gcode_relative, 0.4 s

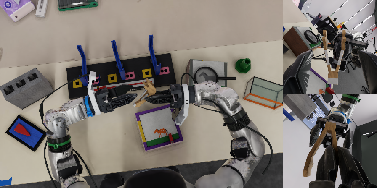R 275 -24 196, 4 100 -5, -76 6 65, 6. L 297 21 205, 24 -97 2, -63 -14 77, 60. Camera 70 17 958, 28 -3 -96, -11 -99 0

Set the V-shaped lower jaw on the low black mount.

T1 G91 G1 X-0.1 Y-0.2 Z-0.4 A0.0 B0.0 C0.0 S0.0
T2 G91 G1 X2.2 Y-7.0 Z-0.1 A-0.5 B-0.3 C-0.9 S59.4
